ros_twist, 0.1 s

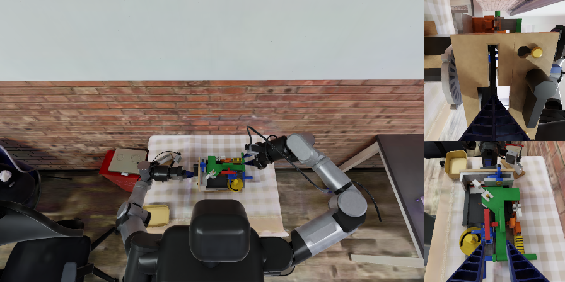R 393 -158 354, 1 70 -71, 100 0 2, 29. L 377 66 191, 1 -100 0, 0 0 100, 0. Camera 25 -4 1296, 45 0 -89, -1 -100 0

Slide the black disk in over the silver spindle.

right_twist: {linear: {x: 0.000, y: 0.000, z: 0.000}, angular: {x: 0.00, y: 0.00, z: 0.00}}
right_gripper: {position: 0.030}
left_twist: {linear: {x: -0.001, y: -0.011, z: 0.002}, angular: {x: 0.00, y: 0.00, z: 0.00}}
left_gripper: {position: 0.000}
